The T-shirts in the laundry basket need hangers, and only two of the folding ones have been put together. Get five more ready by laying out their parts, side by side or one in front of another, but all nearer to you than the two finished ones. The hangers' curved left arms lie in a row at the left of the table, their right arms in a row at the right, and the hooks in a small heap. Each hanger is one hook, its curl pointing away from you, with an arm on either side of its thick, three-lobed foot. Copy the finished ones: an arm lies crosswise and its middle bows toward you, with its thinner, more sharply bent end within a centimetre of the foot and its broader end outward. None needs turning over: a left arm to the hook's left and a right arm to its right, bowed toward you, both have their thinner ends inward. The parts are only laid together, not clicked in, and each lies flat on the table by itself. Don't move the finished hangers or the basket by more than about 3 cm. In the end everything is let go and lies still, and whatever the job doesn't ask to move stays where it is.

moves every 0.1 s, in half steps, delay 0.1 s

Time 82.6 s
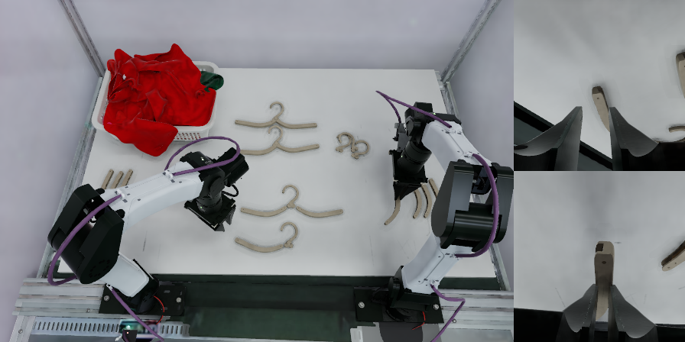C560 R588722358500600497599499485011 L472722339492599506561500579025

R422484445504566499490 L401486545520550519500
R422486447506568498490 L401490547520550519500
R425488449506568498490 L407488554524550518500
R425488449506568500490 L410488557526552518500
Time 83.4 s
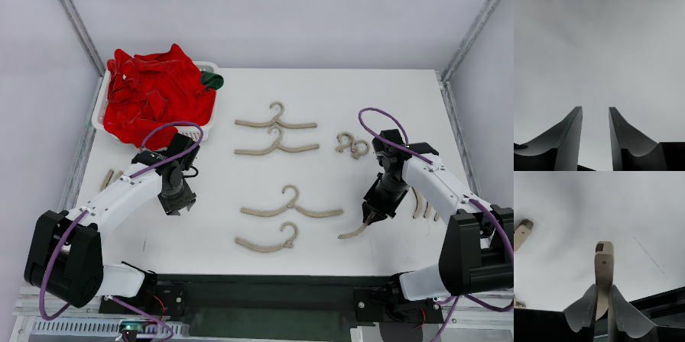C560 R566721340500600498576499435011 L445722350485596525587500550025

R426500444500572500490 L418482569532552511500
R429504441500572500490 L420482571532552510500
R431508443500574500490 L424482570533554507500
R433508442500574500490 L427482571535556507500
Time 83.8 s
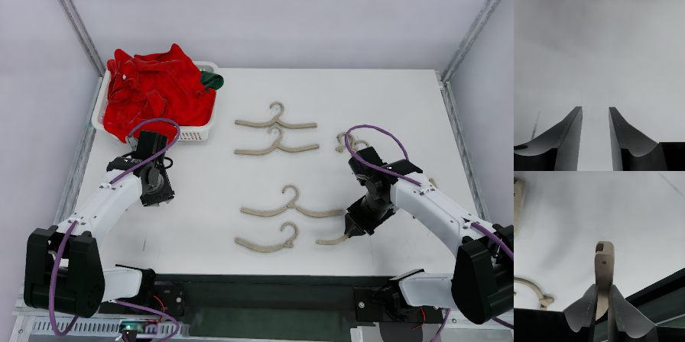C560 R554722331499600499556500417011 L431722356486592536594501533025

R435510446499576498490 L428480575537558504500
R457506465499560498490 L428482577538558503500
R479502485501546498490 L431482580538558503500
R497498503502532499490 L458486564532548503500
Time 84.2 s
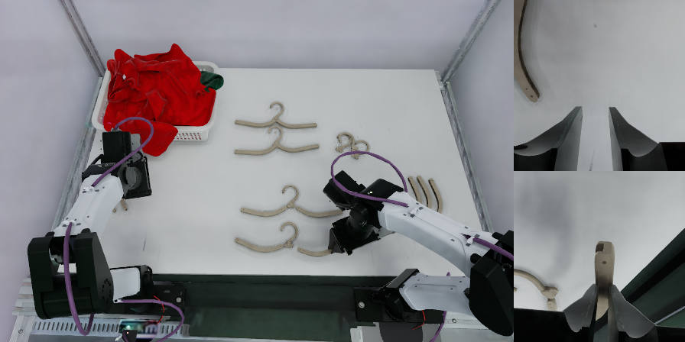C560 R545724322500600498537498407011 L419722362492589546599500517025

R503498503504520499490 L463492561530546502500
R504498501504510499490 L467488557529542500500
R504498499504506499490 L462488557529538500500
R504498499 L468484547525528501500
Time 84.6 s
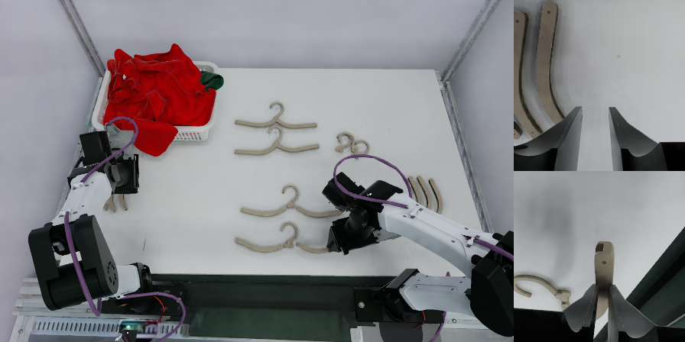C560 R544724323499600499525499403011 L411724367502584554600499498025

R504498499 L477476550528528502500
R504500499 L479470552528526502500
L473470551527524500500
L473470550525520501500
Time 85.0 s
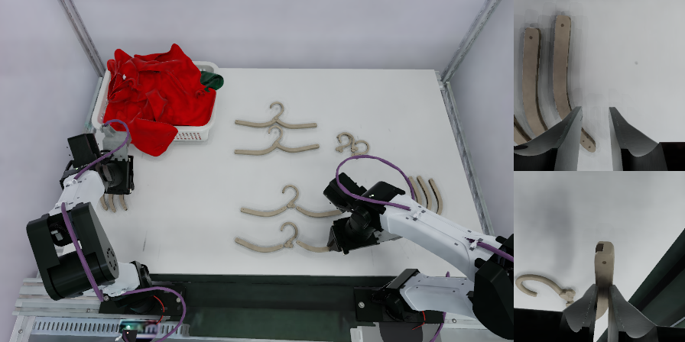C560 R544723323499600500522500403011 L408726369508582556599498490025

L473464551525518501500
L476462553526518503500
L477462550526518503500
L476466548526516503500
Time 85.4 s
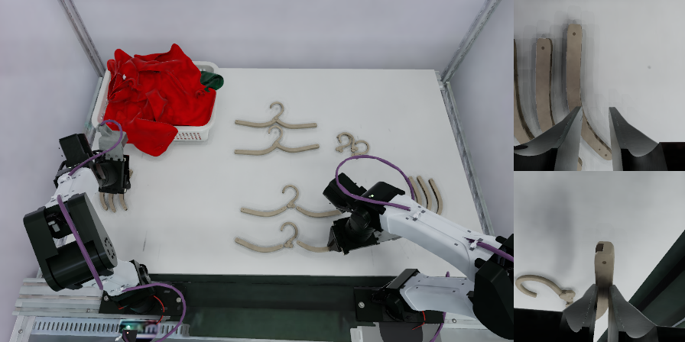C560 R545723323499600501523501403011 L405727371512581557599497484025

L481466543523514502500
L482464540521510502500
L486462539520508503500
L488462539520508503500
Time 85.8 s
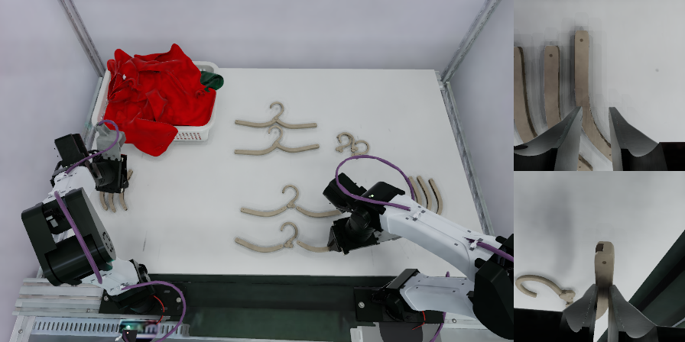C560 R545723323499600501523501403011 L403727372515580559598497480025

L489464534520506503500
L490466532518506503500
L492470529516504504500
L494476523513504502500
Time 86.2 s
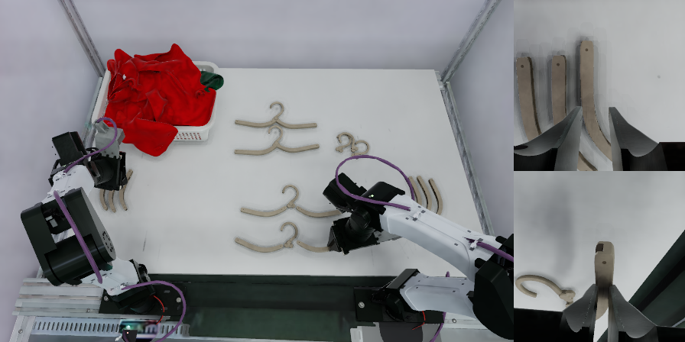C560 R545723323499600501523501403011 L403725374516578561598498478025

L496486514509502502500
L497494505
hold
hold
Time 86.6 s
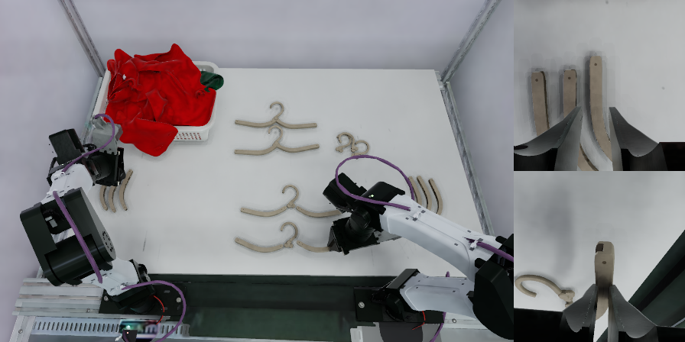C560 R545723323499600501523501403011 L402723377516574565597500476025

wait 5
R496516501
R494530500498500501490
R494540500
R492538502
R490530507
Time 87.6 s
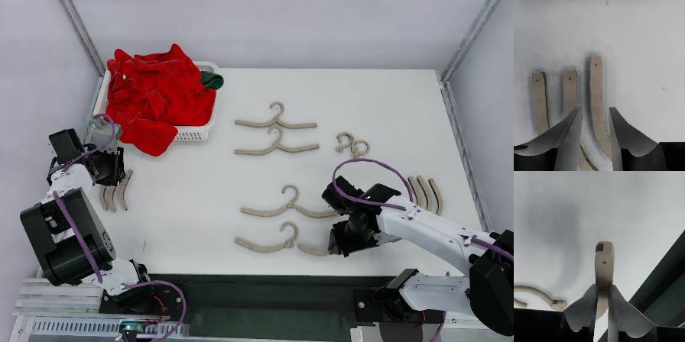C560 R545727322502600498524498403011 L402722377516574565597500476025

R488524508
R490520507
R491514505 L501502496
R493510504 L501502498
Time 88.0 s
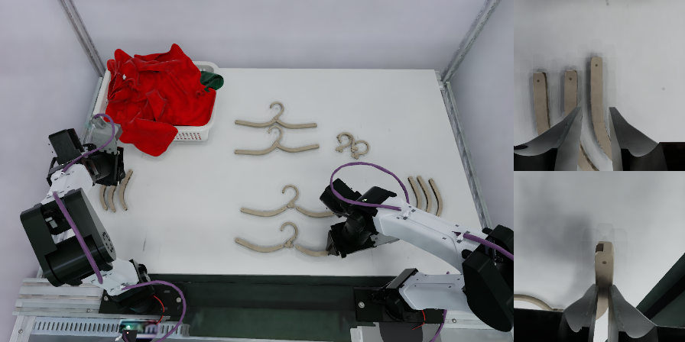C560 R544730322501600499524499403011 L402722377516574565597500476025

R495508504 L501502498
R496508501 L501504498
R496506501 L501504496
R496506501 L501504496
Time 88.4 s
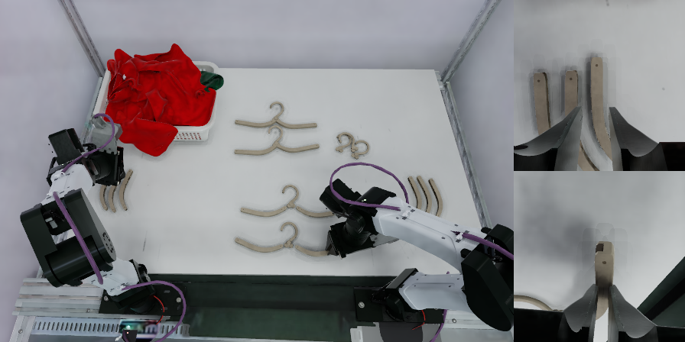C560 R544730323500600499524499403011 L402722377516574566597500476025

R496510501 L501504498
R498514501 L501504496
R498514501 L501504496
R498512501 L501504498
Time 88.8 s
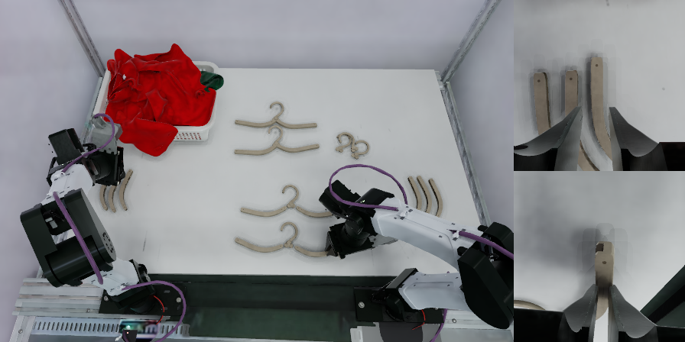C560 R544732323500600499524499403011 L402722377516574566597500476025

R497512503 L501504498
R499508502 L501504498
R499504502 L501504498
L501504498
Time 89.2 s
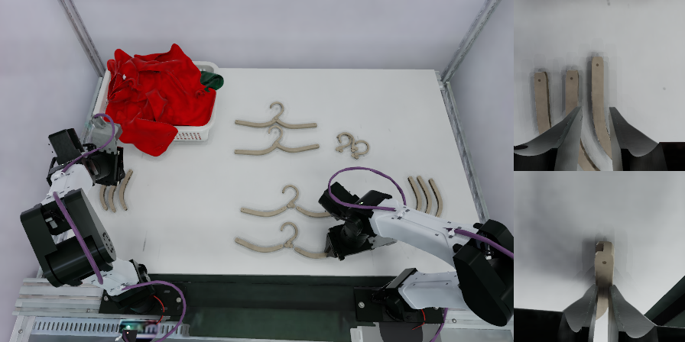C560 R544734322500600499524499403011 L401722377515574565597501477025

L501502498
L501504498
L501502498
L501502498
L501502498
hold
R500500500500500500524
R500500500500500500524
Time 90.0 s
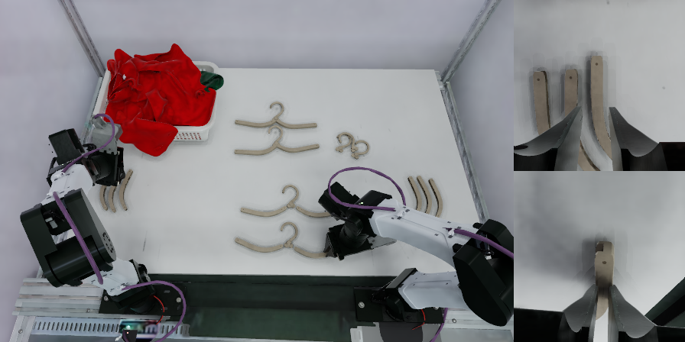C560 R544734323500600499524499403011 L402722377515574565597500477025

R500500500500500500522
hold
hold
hold
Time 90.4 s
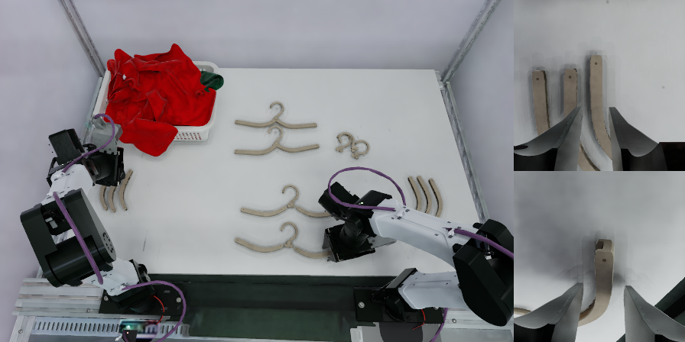C560 R544734323500600499524499403034 L402722377515574565597500477025

hold
R498464501
R498428501
R500408515502494499500
R506404521503488497500
R523440535501472489490
R539472547499460482490
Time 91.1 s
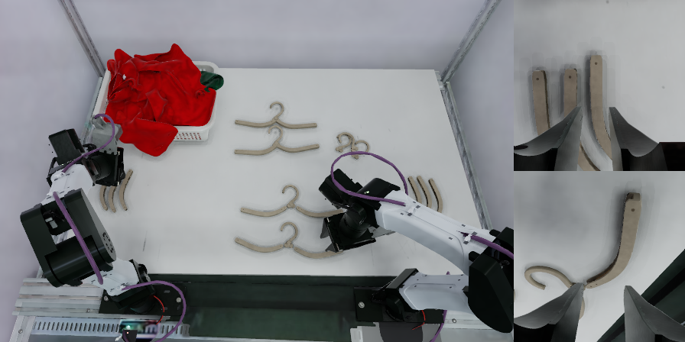C560 R541722327497600503526503404033 L402722377516574565597500477025

R543492563500448479493
R541496571505440480500
R537492579510436483500
R535488586512436484500
